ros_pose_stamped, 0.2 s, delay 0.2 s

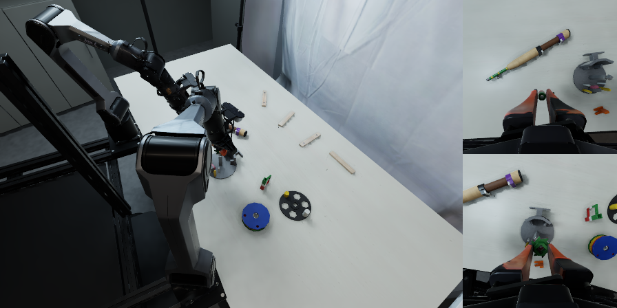R 236 -18 123, 16 4 -99, 13 -99 -2, 24. L 218 172 124, 35 -3 -94, -7 -100 1, 13. Camera 14 -423 688, 33 51 -79, 84 -54 1
right_pose: {position: {x: 0.2359, y: -0.0183, z: 0.1227}, orientation: {x: -0.994, y: -0.066, z: -0.084, w: 0.017}}
right_gripper: {position: 0.0237}
left_pose: {position: {x: 0.2179, y: 0.1722, z: 0.1240}, orientation: {x: 0.983, y: -0.036, z: 0.178, w: 0.009}}
left_gripper: {position: 0.0131}

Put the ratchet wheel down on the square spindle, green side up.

right_pose: {position: {x: 0.2395, y: -0.0053, z: 0.1142}, orientation: {x: -0.996, y: -0.034, z: -0.087, w: 0.002}}
right_gripper: {position: 0.0000}
left_pose: {position: {x: 0.2179, y: 0.1721, z: 0.1240}, orientation: {x: 0.983, y: -0.036, z: 0.178, w: 0.010}}
left_gripper: {position: 0.0000}
